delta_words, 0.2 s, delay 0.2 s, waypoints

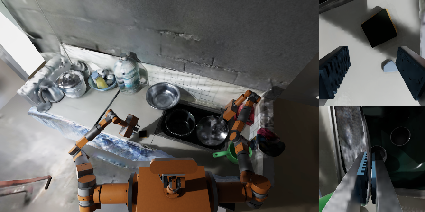R 440 1198 674, -43 88 -17, 40 36 84, 4. L -203 1233 612, 31 92 24, -42 35 -84, 52. Camera 1493, -2 83 56, 100 2 0

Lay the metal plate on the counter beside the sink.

R left 75 up 70 near 4 tipnear 8 cw 14 tipleft 3 close 4 L right 44 up 23 near 18 tipaway 14 cw 12 tipright 14 close 2
